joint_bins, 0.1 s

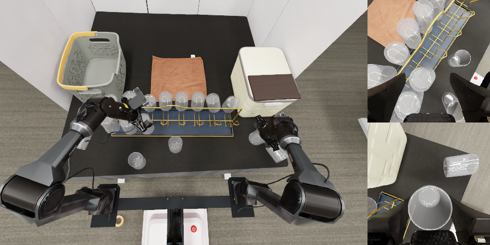R joints -12 76 -43 -16 50 67, 232 -412 140, 16 -23 -96, -95 -31 -8, 67. L joints -18 86 -65 -21 52 48, 310 125 215, 26 -39 -88, -85 -53 -1, 87. Camera 0 0 850, 40 -6 -92, -5 -100 4

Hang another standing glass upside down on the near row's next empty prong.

127 123 122 139 136 121 144 131 128 126 123 132 123 249
